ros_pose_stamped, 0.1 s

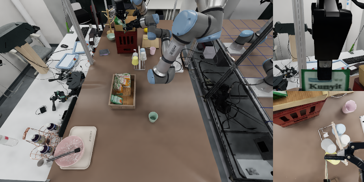R 538 -18 493, -13 4 -99, -95 27 13, 1. L 529 -17 454, 90 -25 -34, -27 -96 0, 75. Camera 382 1113 1013, 2 -57 -82, -100 -3 -1
right_pose: {position: {x: 0.5377, y: -0.0177, z: 0.4934}, orientation: {x: 0.600, y: -0.797, z: -0.053, w: 0.041}}
right_gripper: {position: 0.0015}
left_pose: {position: {x: 0.5288, y: -0.0166, z: 0.4544}, orientation: {x: 0.811, y: -0.114, z: 0.568, w: 0.077}}
left_gripper: {position: 0.0748}

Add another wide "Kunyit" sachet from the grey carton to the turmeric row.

right_pose: {position: {x: 0.5398, y: -0.0194, z: 0.4924}, orientation: {x: 0.600, y: -0.797, z: -0.051, w: 0.040}}
right_gripper: {position: 0.0000}
left_gripper: {position: 0.0879}
